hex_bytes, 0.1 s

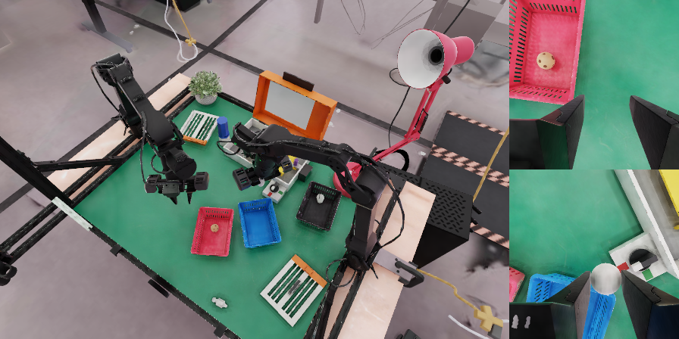R 22 801 491, -8 99 14, 90 1 43, 25. L -220 796 418, 5 93 -36, -100 4 -3, 37. Camera 914, 0 83 55, 100 0 0

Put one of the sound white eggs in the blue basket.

7BC7C77FF8157E07D5BE280080080080080080085A
